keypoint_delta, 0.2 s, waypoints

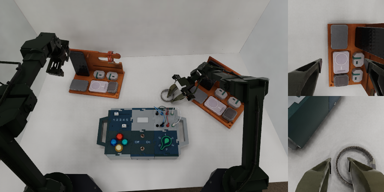R 122 845 421, -63 73 -28, -48 -8 87, 25. L -355 651 477, -15 97 18, 14 -16 98, 67. Camera 871, -2 89 46, 100 2 0

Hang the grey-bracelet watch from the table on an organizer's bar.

R500508499497499504502500496 L500500500501499504499501496
